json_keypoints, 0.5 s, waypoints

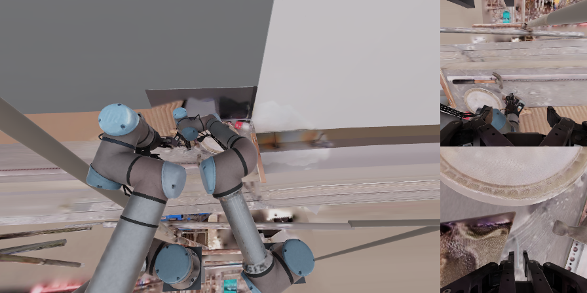R 672 245 35, 0 0 -100, -95 -31 0, 16. L 372 279 421, 45 -1 -89, 2 100 0, 88. Camera -76 61 967, 63 -3 -78, -5 -100 0
{"right": {"points": [671.3, 245.3, 154.8, 688.5, 250.3, 34.8, 654.6, 239.3, 34.7]}, "left": {"points": [317.3, 280.7, 528.1, 372.8, 333.1, 421.0, 370.8, 225.5, 421.4]}}

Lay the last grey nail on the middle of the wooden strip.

{"right": {"points": [672.3, 244.1, 134.2, 689.6, 249.2, 14.2, 655.2, 238.1, 14.2]}}
